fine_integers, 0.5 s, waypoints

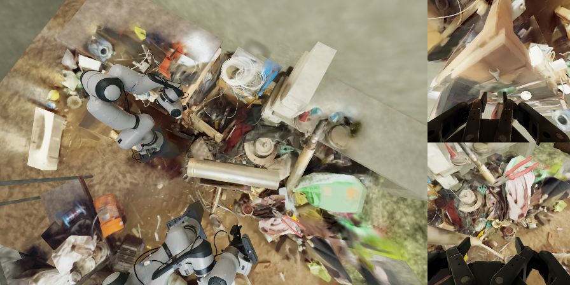R 346 -422 391, 48 -1 -88, -1 -100 1, 89. L 305 644 74, 12 72 -68, -99 12 -4, 36. Camera 346 -29 1394, 6 13 -99, 91 -41 0
34579,-42235,39111,30382,-86,7717,8920,30547,64379,7439,-16216,17966,6585,3585

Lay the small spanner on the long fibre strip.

34579,-42237,39114,30382,-86,7718,8920,30354,63646,6664,-16500,18359,6895,3641
